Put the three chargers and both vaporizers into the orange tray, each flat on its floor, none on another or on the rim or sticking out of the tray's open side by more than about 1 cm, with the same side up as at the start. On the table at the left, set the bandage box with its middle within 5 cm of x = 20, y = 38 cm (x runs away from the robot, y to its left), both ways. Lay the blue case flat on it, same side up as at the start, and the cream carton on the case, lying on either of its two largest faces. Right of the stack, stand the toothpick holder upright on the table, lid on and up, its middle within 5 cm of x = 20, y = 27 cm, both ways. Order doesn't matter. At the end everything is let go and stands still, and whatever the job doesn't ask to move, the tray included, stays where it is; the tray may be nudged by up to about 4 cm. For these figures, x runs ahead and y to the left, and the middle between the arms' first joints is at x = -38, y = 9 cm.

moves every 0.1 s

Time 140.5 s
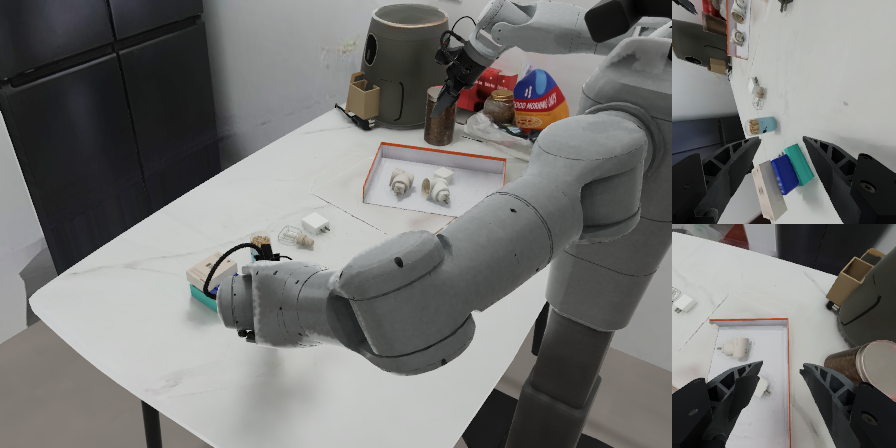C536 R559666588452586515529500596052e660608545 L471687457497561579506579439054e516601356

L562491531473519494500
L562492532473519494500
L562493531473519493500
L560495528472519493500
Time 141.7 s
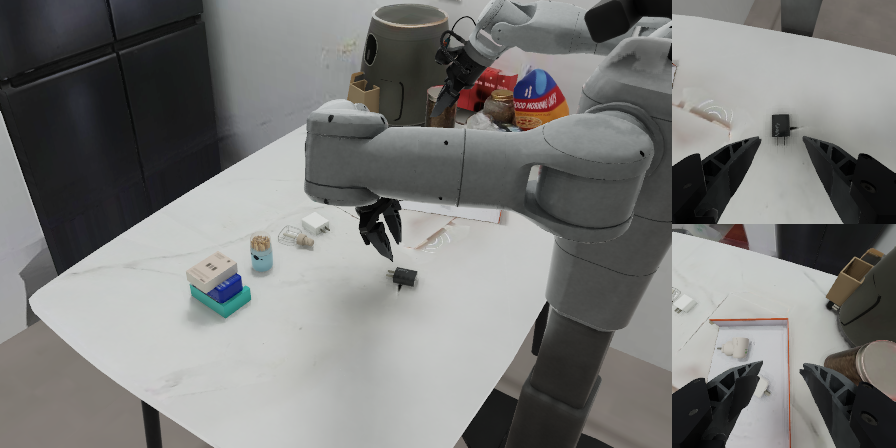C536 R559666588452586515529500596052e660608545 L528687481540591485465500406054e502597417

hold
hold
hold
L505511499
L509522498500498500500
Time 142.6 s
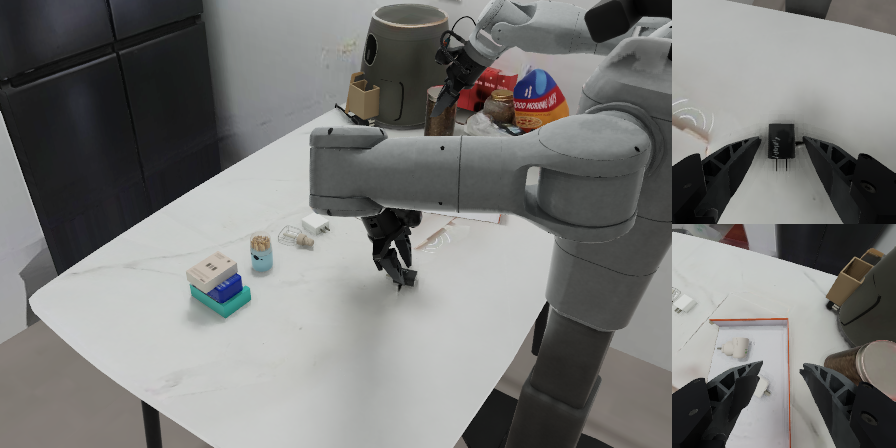C536 R559666588452586515529500596052e660608545 L534702479540591486468500405054e503604419

L503507498500500500463
L501503499500500500463
L499501499500500500476
L499501499500500500483
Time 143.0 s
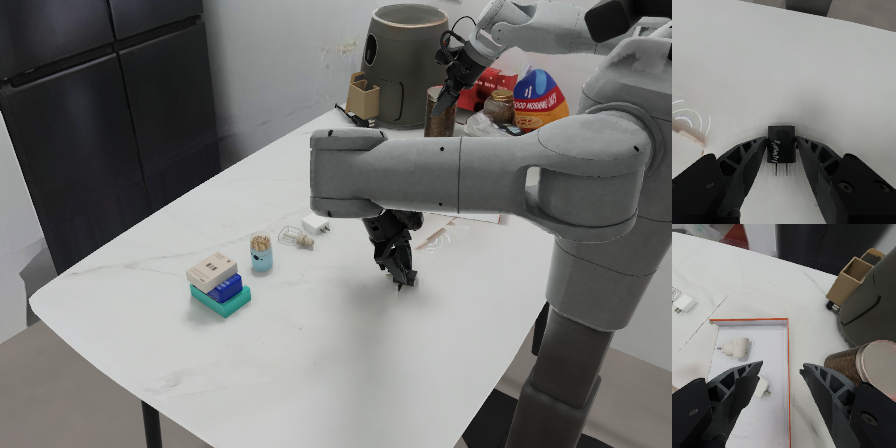C536 R559666588452586515529500596052e660608545 L535703479540591486468500405035e503604419

L499501499500500500483
L499501499500500500483
L500491499
L500481500
L500474502
L499473503
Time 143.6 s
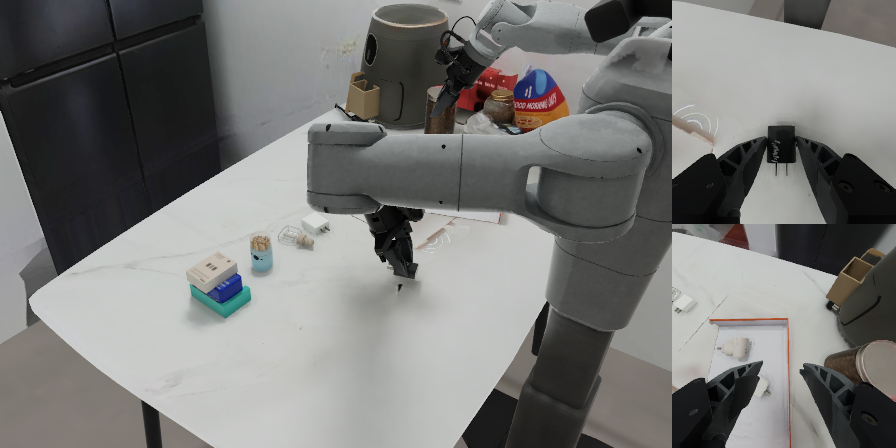C536 R559666588452586515529500596052e660608545 L535696478540591486467499405035e503601418

L499483502
L500493502
L501498501
L501498501
L500498501
L500498501
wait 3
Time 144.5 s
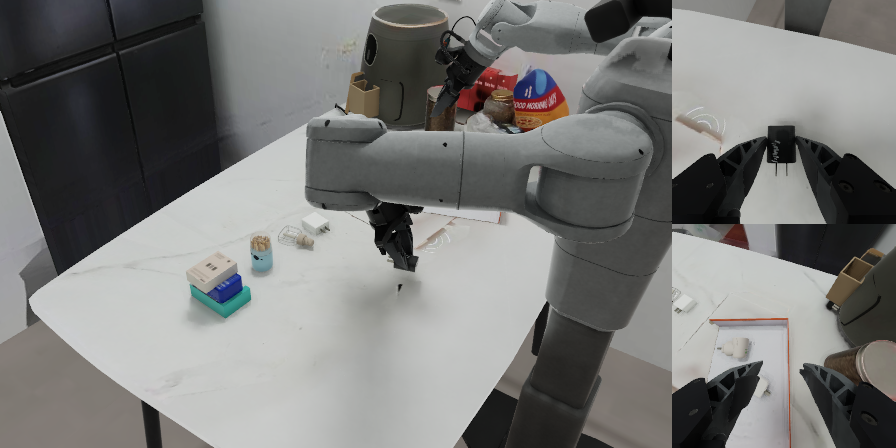C536 R559666588452586515529500596052e660608545 L535693479540591486468500405035e502599417

hold
L504500506500498500490
L509500511500496500490
L520501526500492500490
L528501536500489500490
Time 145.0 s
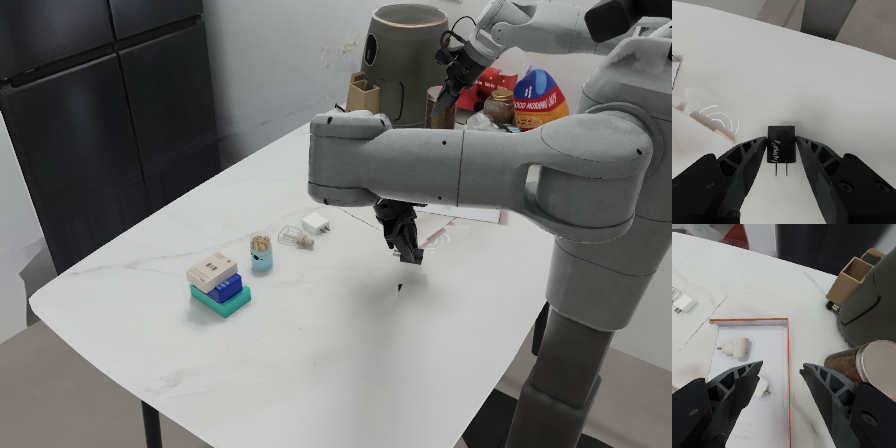C536 R559666588452586515529500596052e660608545 L540693486541591490477499403035e504600422

L537501547500487499490
L540501552500485499490
L543502555501484500490
L542502555501483500490
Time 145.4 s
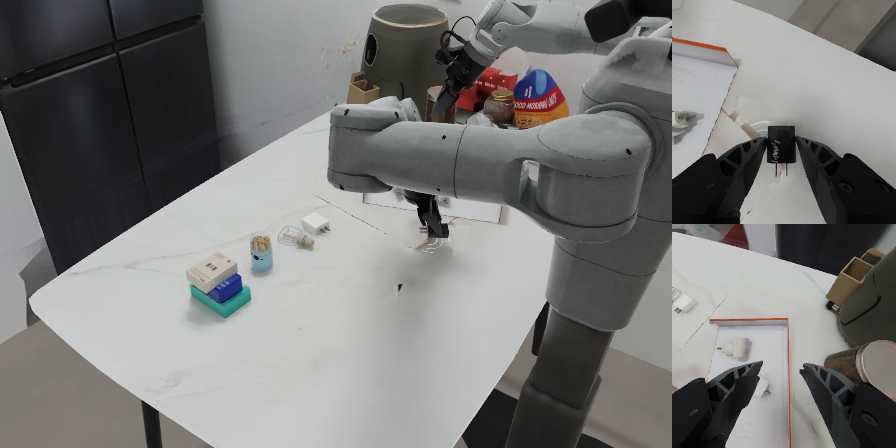C536 R559666588452586515529500596052e660608545 L556693508542591500500500400035e511605436

L543501554500484499490
L542501555500484499490
L542501555500483500490
L542501555500483500490
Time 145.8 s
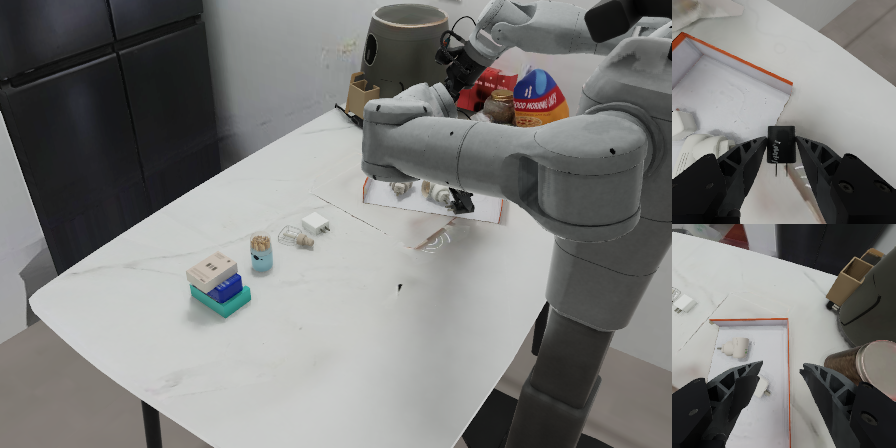C536 R559666588452586515529500596052e660608545 L572693530541591510524500403035e524610451

L540503552500485500490
L537506549500485499490e549518529
L522517529500490499490e536520516
L510527511500496499490
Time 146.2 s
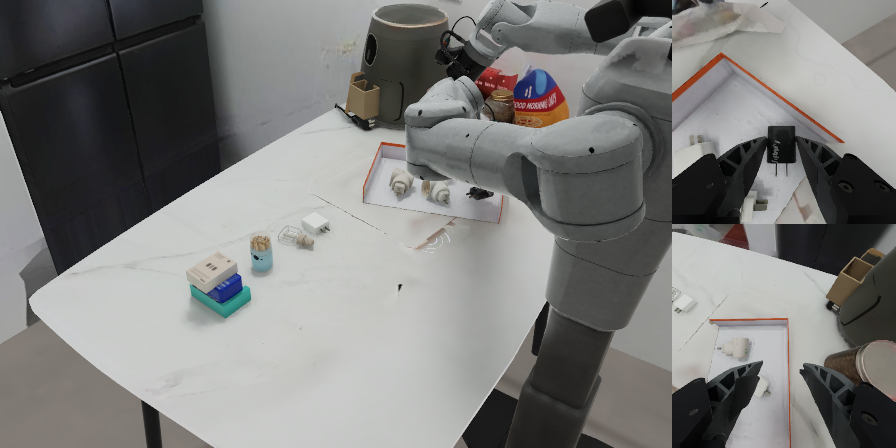C536 R559666588452586515529500596052e660608545 L584696545539591516539500408035e539615461

L500524502
L501515500
L501506500500500500516
L500503500500500501516
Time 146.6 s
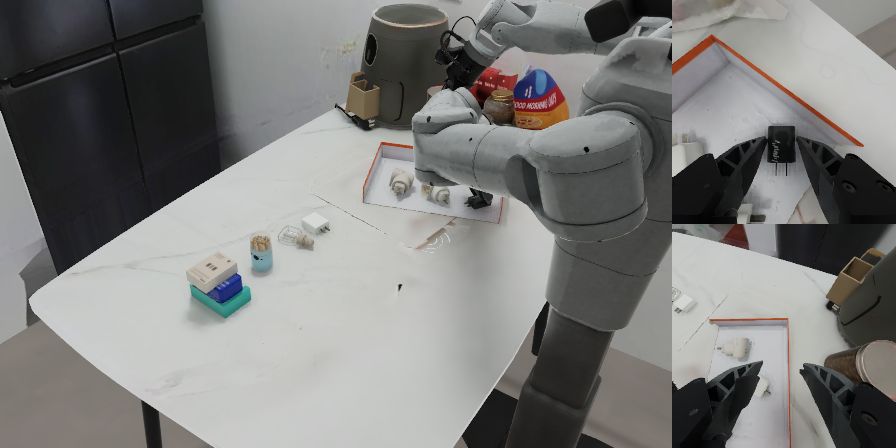C536 R559666588452586515529500596052e660608545 L584702546539591516540499408043e542618461

L500502500501500501512
L501502500
L500502499
hold
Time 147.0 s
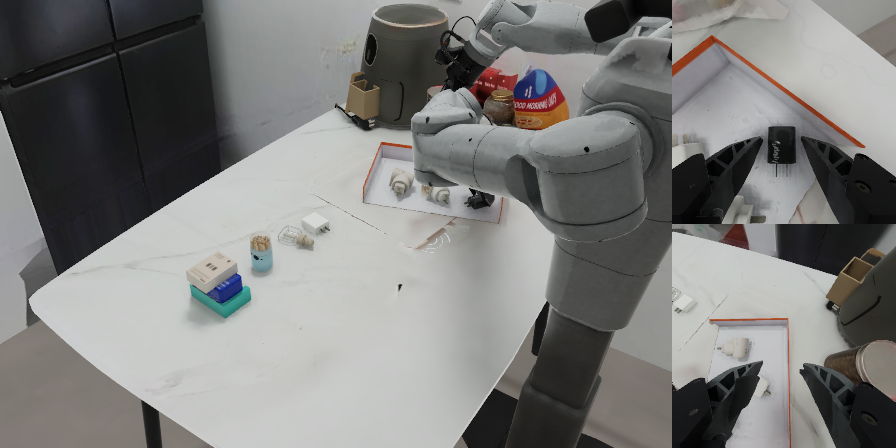C536 R559666588452586515529500596052e660608545 L584702546539591517540500408049e541618461

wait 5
L496490498
L491480496
L478468489500495499500
L469463481501490499500
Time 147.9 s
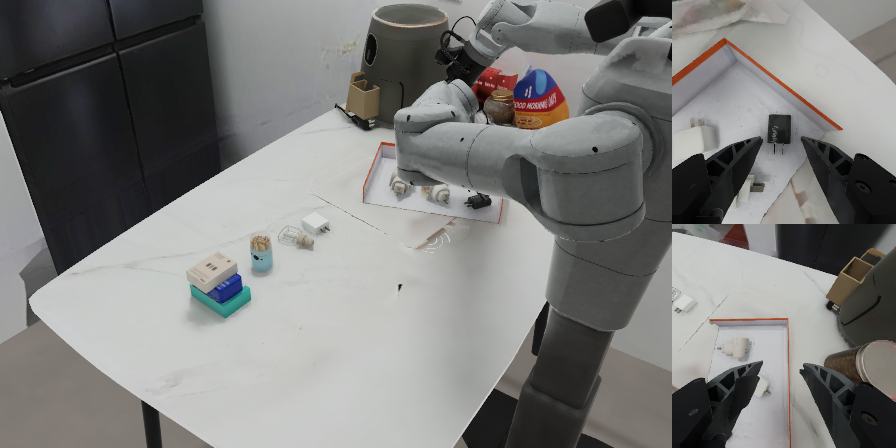C536 R559666588452586515529500596052e660608545 L580696543538591517543499410049e535616458

L458464472502485499500
L458467466502482499500
L455470464502480499500
L458470464503480498500
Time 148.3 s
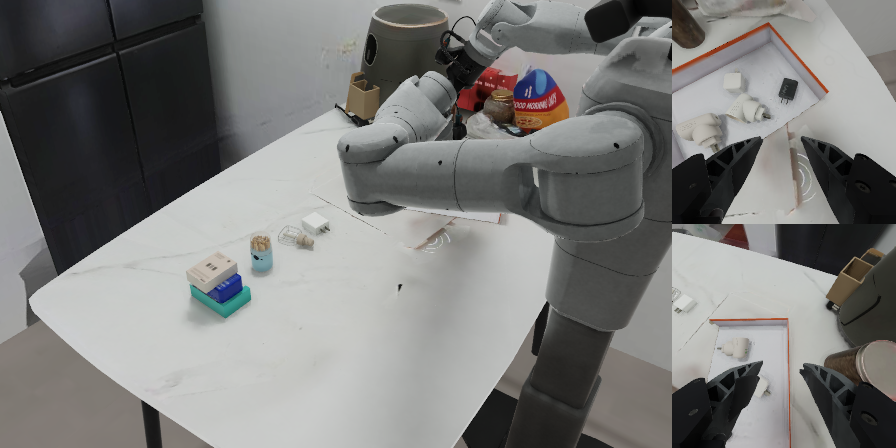C536 R559666588452586515529500596052e660608545 L561684530531591528565501424049e514615438

L456473463502480498500
L455476462502479499500
L453483462502479499500
L449490460502480500500
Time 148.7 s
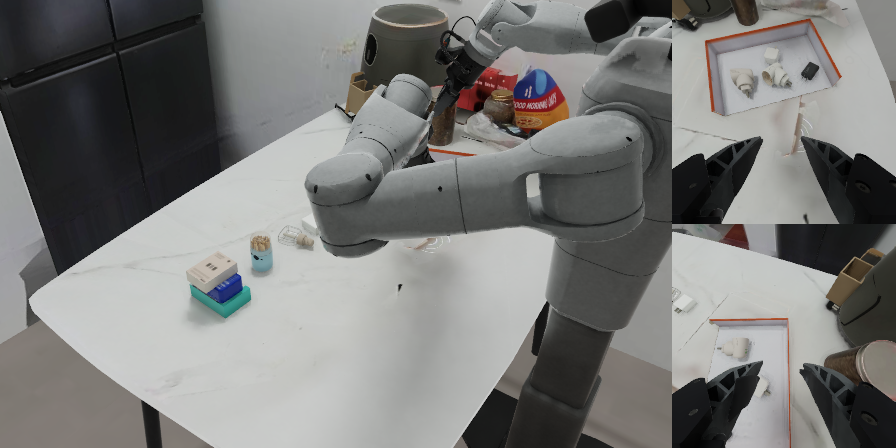C536 R559666588452586515529500596052e660608545 L539675513521589540587501451049e504613411

L448494459501479500500
L449495459501479500500e497489443
L448494459502479500500
L448495459502479500500
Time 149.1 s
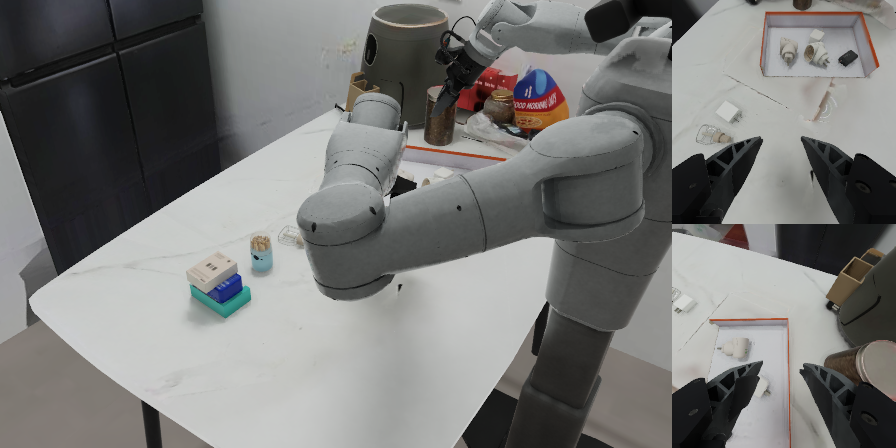C536 R559666588452586515529500596052e660608545 L520674498509589545597502476049e503610390

L449495460502479499500
L449495461502479499500e510485457
L447495461502478500500e511482461
L446495460501478500500
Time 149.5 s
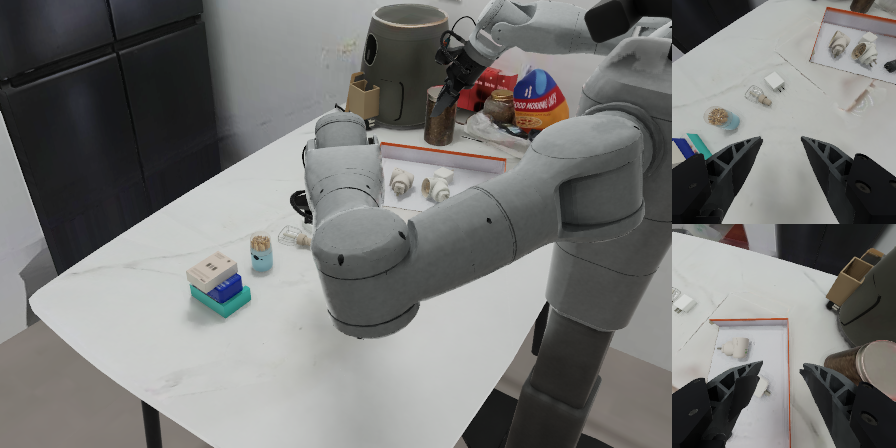C536 R559666588452586515529500596052e660608545 L496673479494588548599501511049e508605370

L447495460501478500500
L445494460502478500500
L452495464502481500500
L457496468501483500500
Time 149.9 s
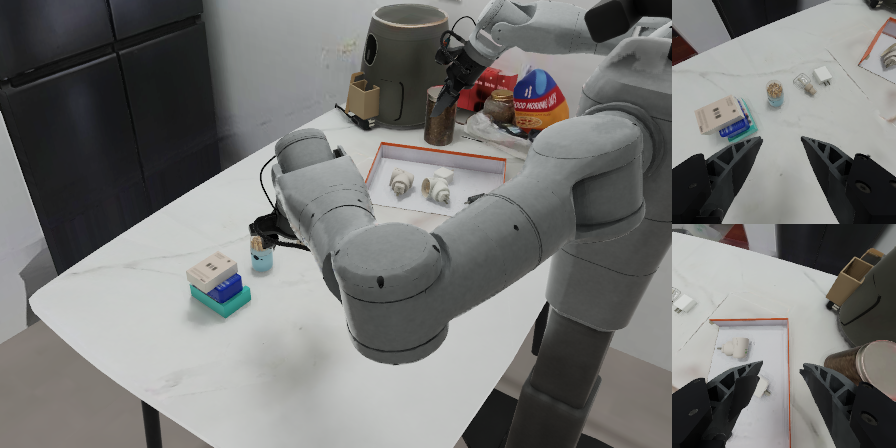C536 R559666588452586515529500596052e660608545 L476671463481587545592500539049e513602360

L471497479501488500500
L480497487501492500500
L492498495501497499500
L496498499
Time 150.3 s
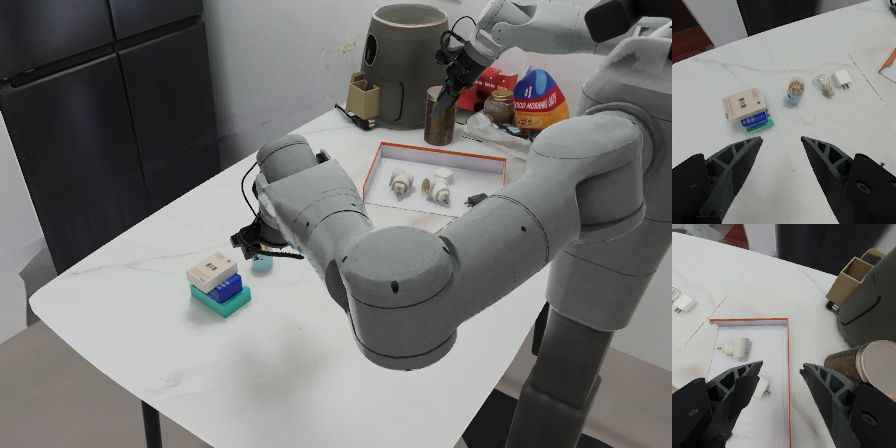C536 R559666588452586515529500596052e660608545 L469671458477587544588500547049e515601358

L499498501
L499498501
L499498501
L499498501
L499498501
hold
R496500496
R491500491499502499500
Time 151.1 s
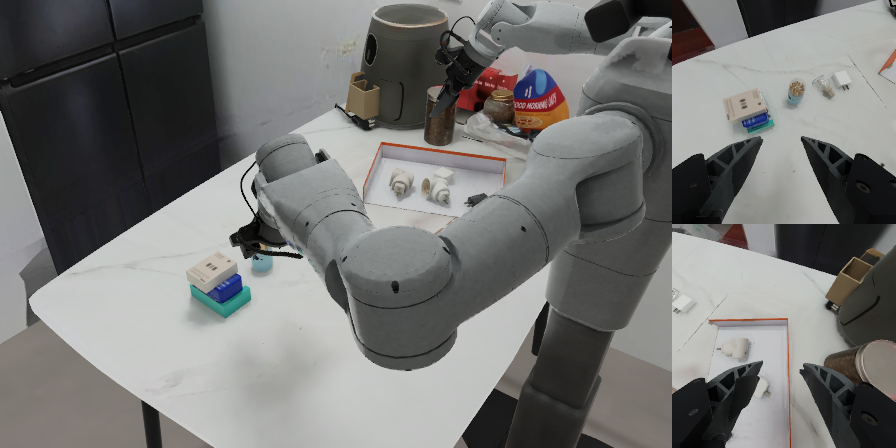C536 R559666588452587515530500595052e659607546 L469670459477587544588500547049e515601358

R478500478498504498500e486488508
R469497471499505497500
R458494462500505497500
R452495456499506497500
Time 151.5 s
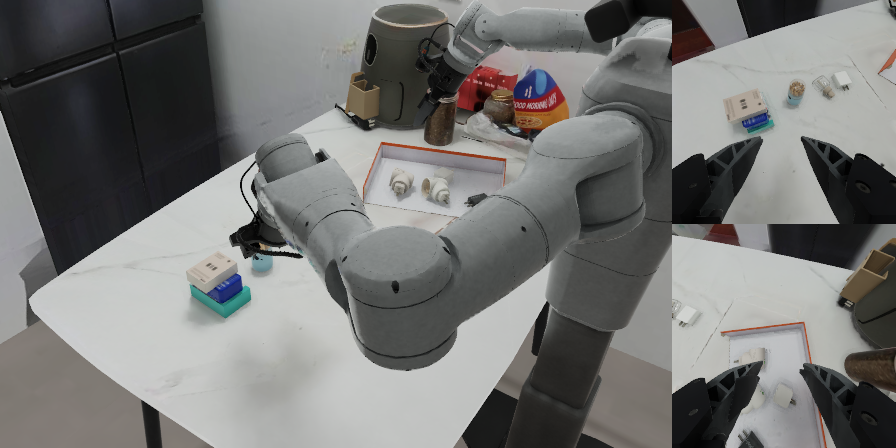C536 R549666578458589517539501592052e652605549 L469670459477587544588500547049e515601358

R449496451498506497500
R449497450498507497500
R449498450498507497500
R450499451498507497500
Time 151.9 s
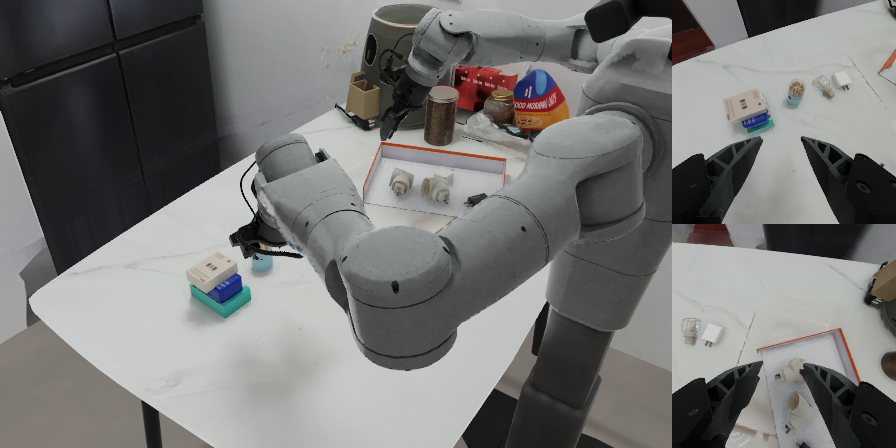C536 R527666556466592519551501586052e627610550 L469670459477587544588500547049e515601358

R451498452498508497500
R451498452497508497500
R452504454497507497500e437490481
R454510456498508496500e440488476
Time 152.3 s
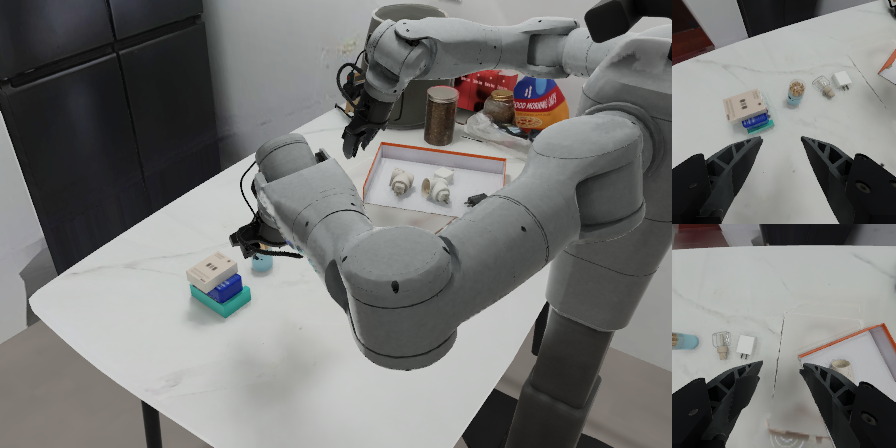C536 R511667539471594518560503580052e605610545 L469670459477587544588499547049e515601358

R460523463499508496500
R463535464498508496500
R472541470498508496500
R476538472498507496500e465506465
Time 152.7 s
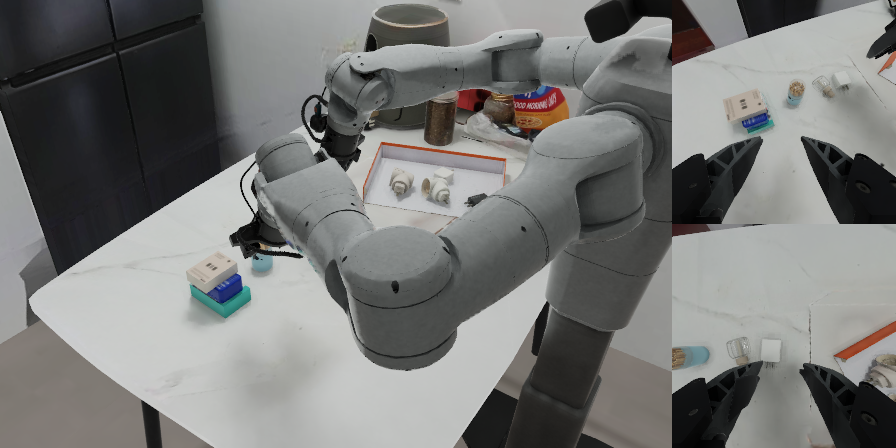C536 R495680524479596519571501571052e584612531 L469670459477587544588499547049e515601358

R484527482499505497500e476500475
R490516491500503498500
R495506497
R499502498
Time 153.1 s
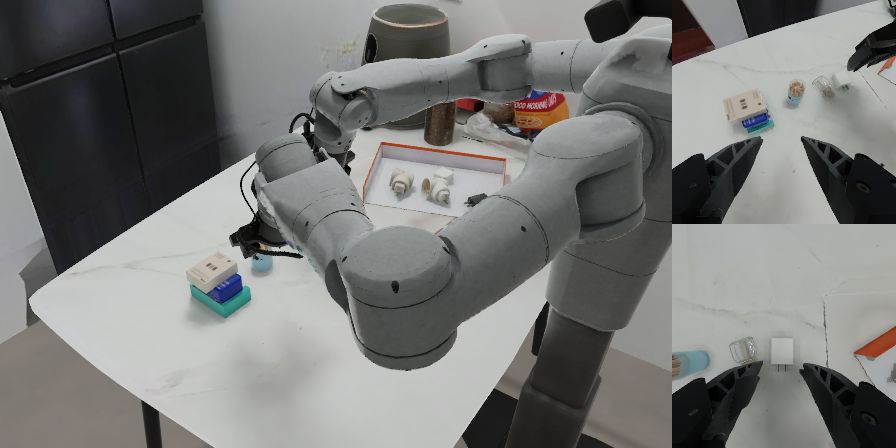C536 R491686521482597519573500568052e578612525 L469670459477587544588499547049e515601358

hold
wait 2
R499510501503500503500
R497519502506500506500
R498531504508499507500
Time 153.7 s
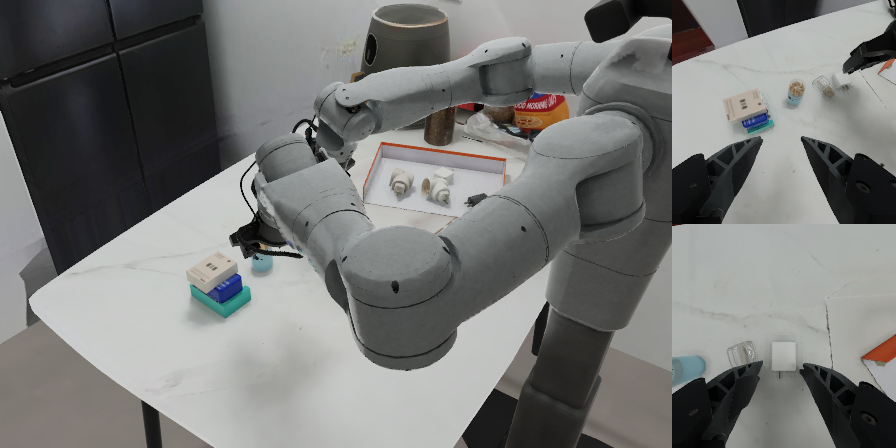C536 R489690522476594525573501568052e579614525 L469670459477587544588499547049e515601358

R497536505510499508500
R498531505506500504500
R499523503
R497513505
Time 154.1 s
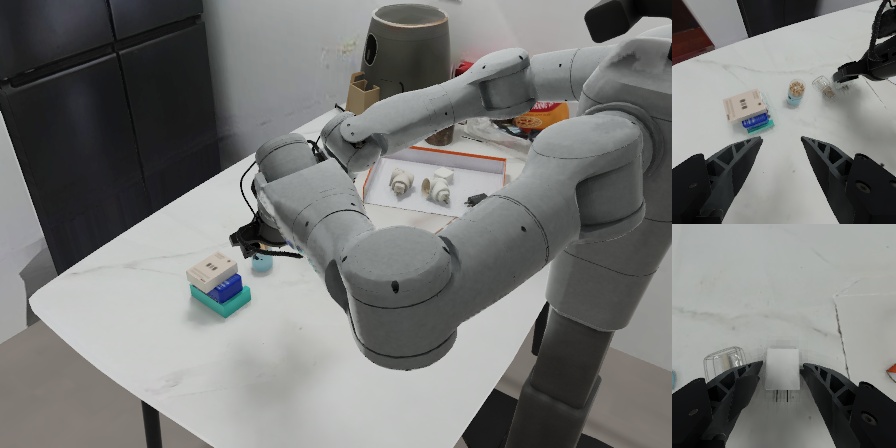C536 R488701524471591531573500568052e580619523 L469670459477587544588499547049e515601358

R498510503
R498505501500499500467
R499502500500499500467
R500500501500500500479
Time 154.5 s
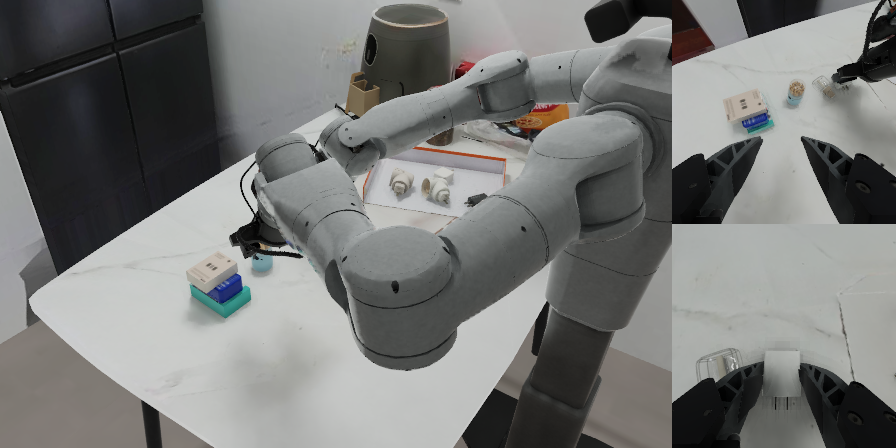C536 R488703524471591531573500568041e579620522 L469670459477587544588499547049e515601358

R500500501500500500479
R500500501500500500479
R500493501
R500485501
R499468500
R498455500
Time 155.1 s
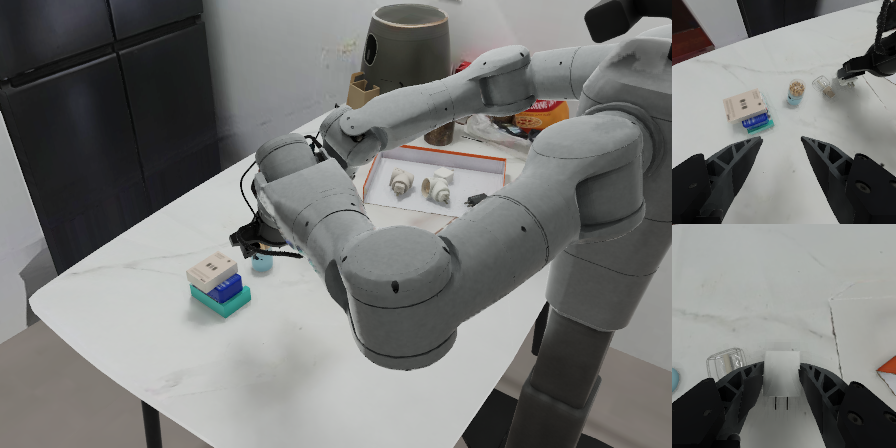C536 R489696524472591531573499568041e580617524 L469670459477587544588499547049e515601358

R496460500
R496471500e501493505
R498486500e501499501
R498494500
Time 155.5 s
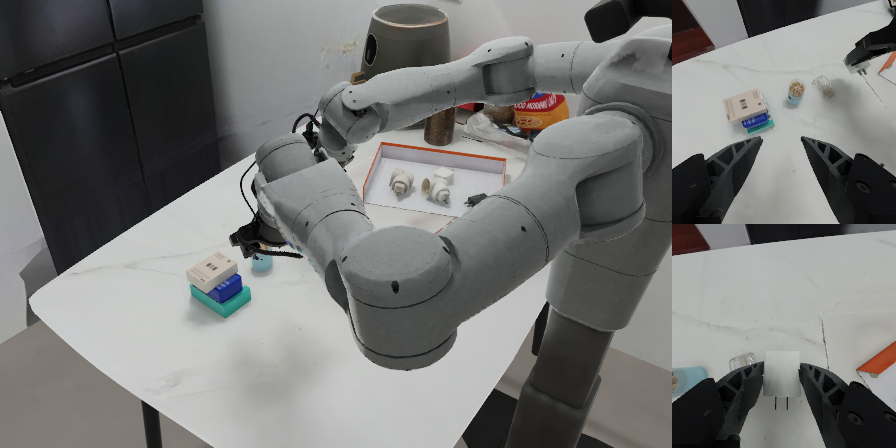C536 R488686524471591531573500568041e581614527 L469670459477587544588499547049e515601358

hold
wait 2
R505500505500501500490
R510500510500502500490
R522500523500506500490
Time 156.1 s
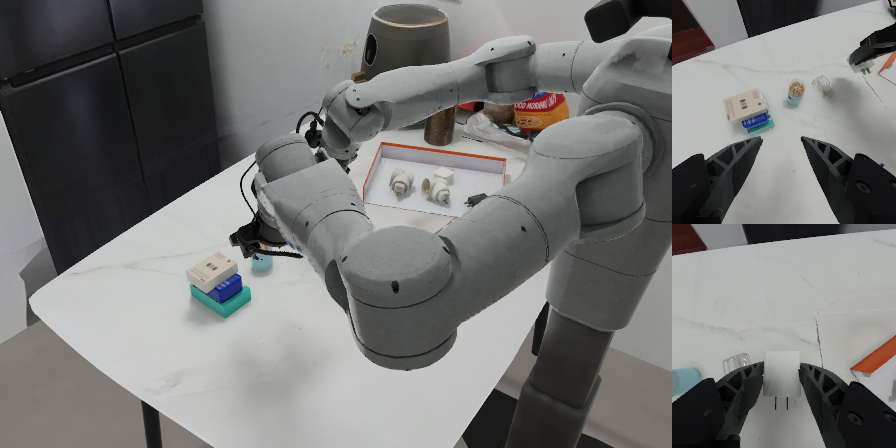C536 R491686527472591532575500567041e584614529 L469670459477587544588499547049e515601358

R531499533500509500490
R540500544500511500490
R545500547500512500490
R548500550500512500490
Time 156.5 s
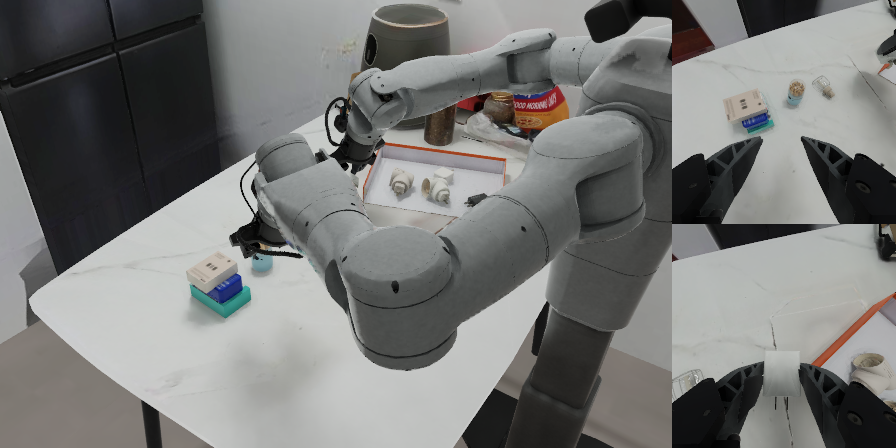C536 R504686542476590536583500556041e595614539 L469670459477587544588499547049e515601358

R547499549499512500490
R548499550499513500490
R547499551500513500490
R548500550500512500490
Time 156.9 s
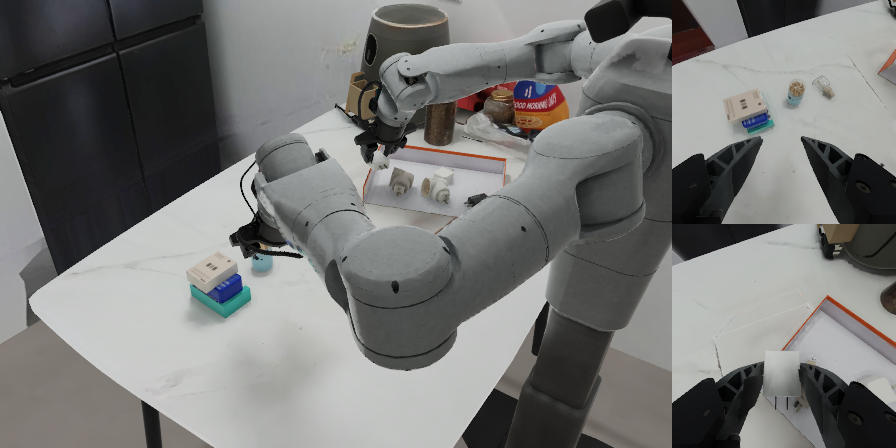C536 R526685565484590539592500539041e613612547 L469670459477587544588499547049e515601358

R547499549500512500490
R544502546500512500490
R540506543500511500490
R526520527499507500490
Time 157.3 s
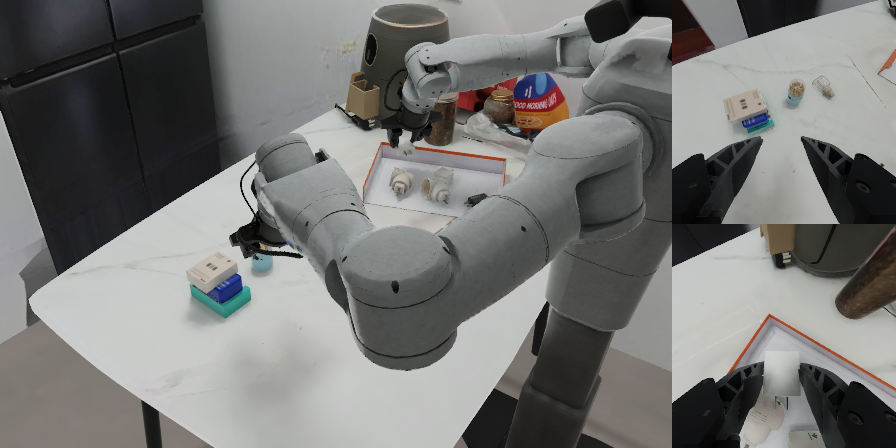C536 R541686581489590541597500526041e624611550 L469670459477587544588499547049e515601358

R514531513499504500490
R506536502
R503536500
R500525499
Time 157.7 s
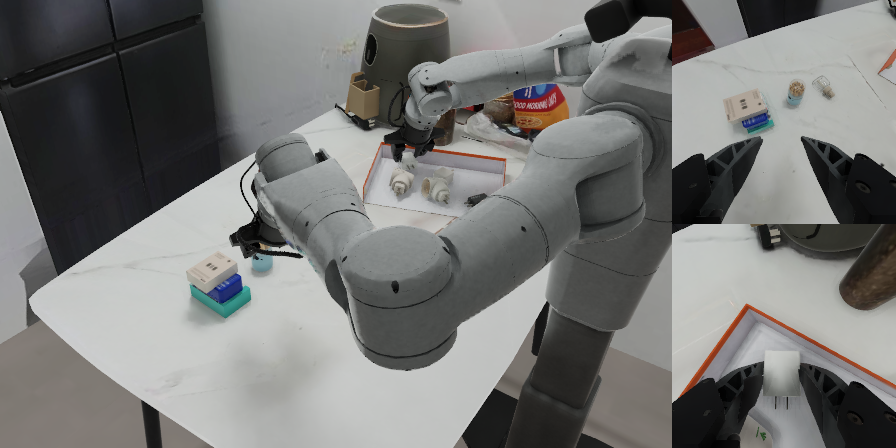C536 R544698585490591541597501523041e625615549 L469670459477587544588499547049e515601358

R501514499
R499505499501500500515
R500503499501500500515
R499502499500500500512
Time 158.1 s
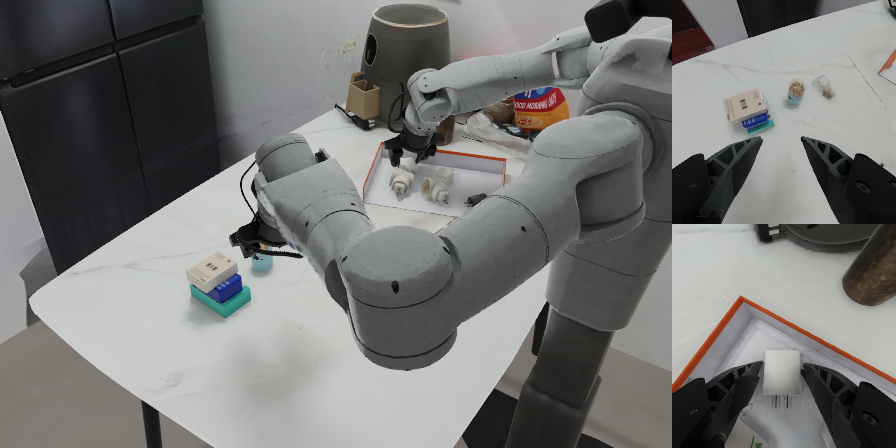C536 R544702585490590542597500523054e624616549 L469670459477587544588499547049e515601358

R499501499
hold
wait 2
R501491495
R502483492
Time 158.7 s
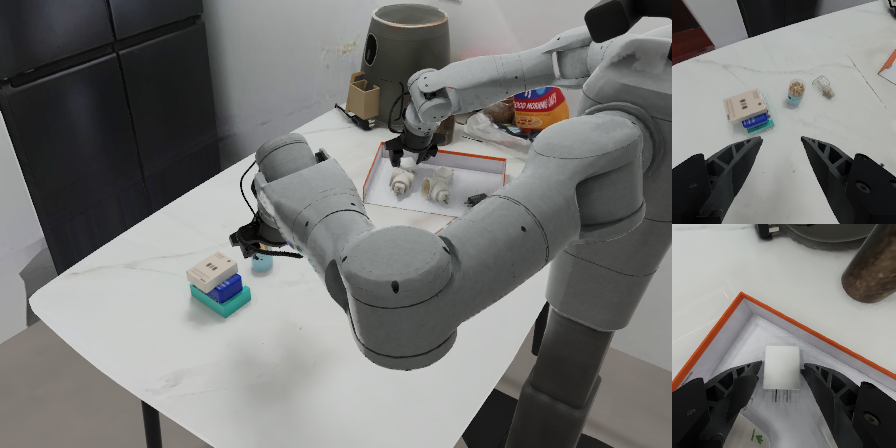C536 R545702584491591541597499523055e624616549 L469670459477587544588499547049e515601358

R502464489
R502450486
R500439486
R500436487
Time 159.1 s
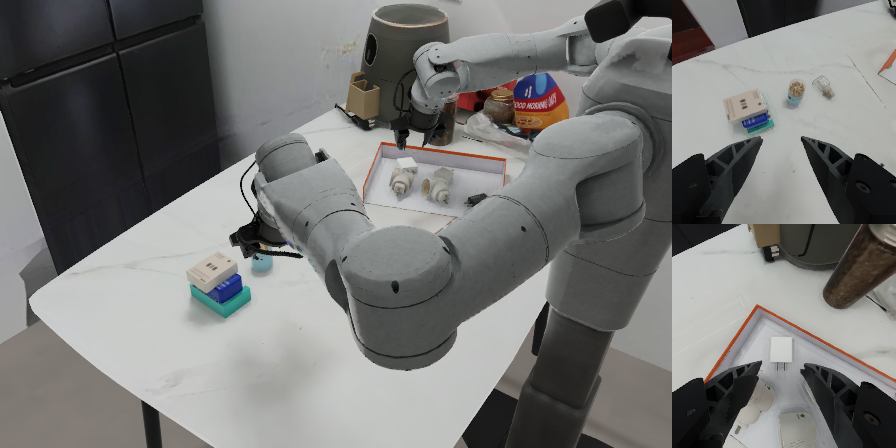C536 R547685578492591541597499522055e629610551 L469670459477587544588499547049e515601358

R499442490
R499450492
R500465495
R499476497
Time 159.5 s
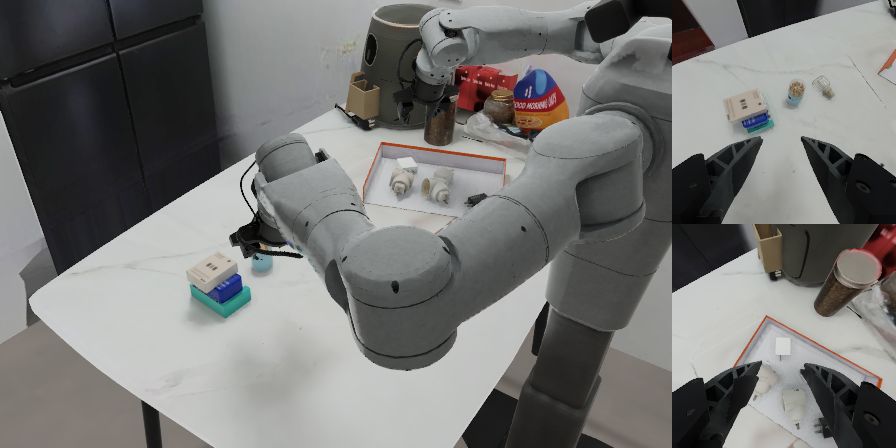C536 R547666574491591541597500523055e631604552 L469670459477587544588499547049e515601358

R500489499e501489501
R499495501e501490501
R501497503
R500498502
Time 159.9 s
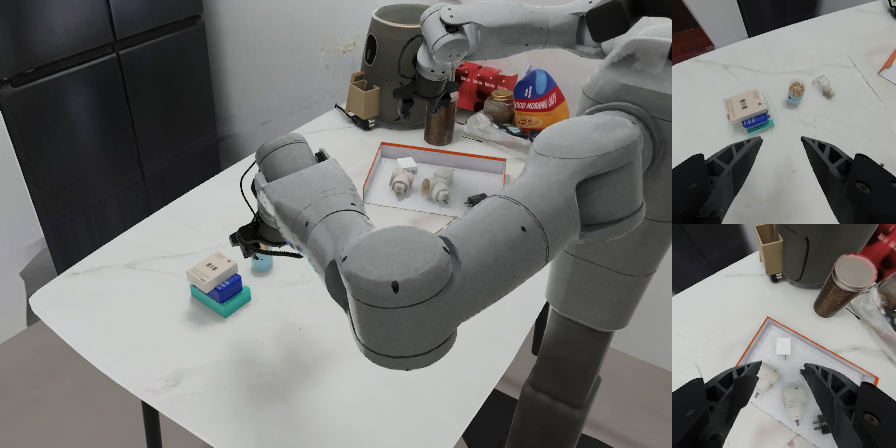C536 R547664573491591541597500523055e631601552 L469670459477587544588499547049e515601358

hold
hold
hold
hold
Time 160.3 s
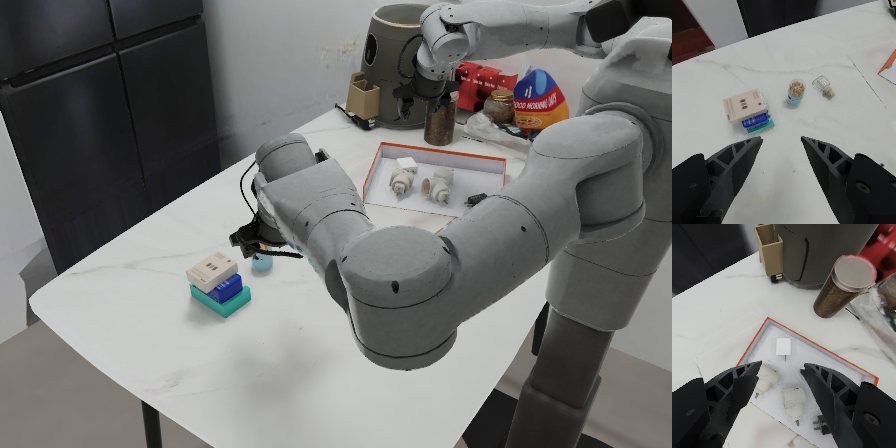C536 R547664573490590542597500523055e631601552 L469670459477587544588499547049e515601358

hold
hold
hold
hold
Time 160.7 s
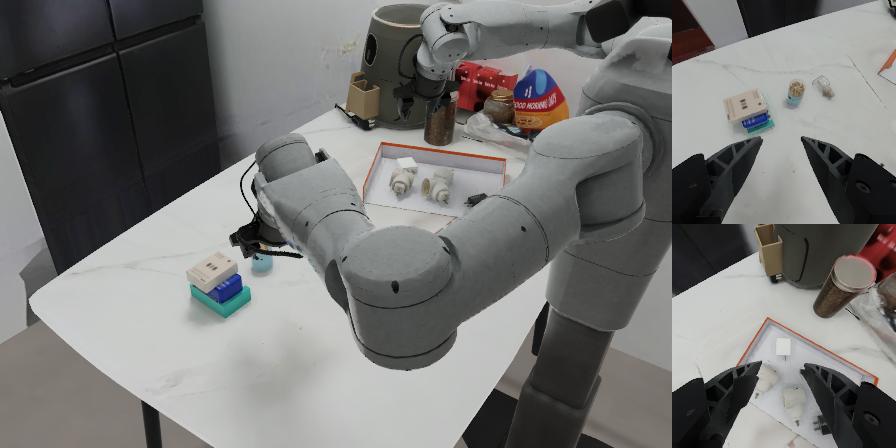C536 R547663574490590542597500523055e631601552 L469670459477587544588499547049e515601358

hold
hold
hold
hold
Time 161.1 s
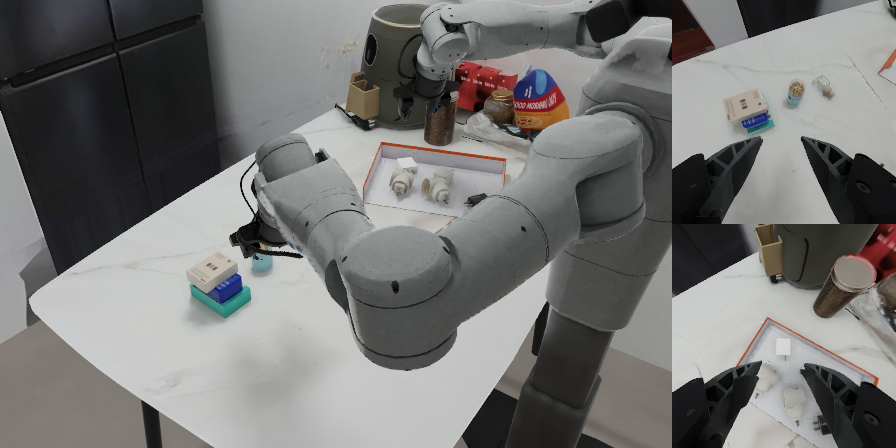C536 R547663574490590542597500523055e631601552 L469670459477587544588499547049e515601358

done
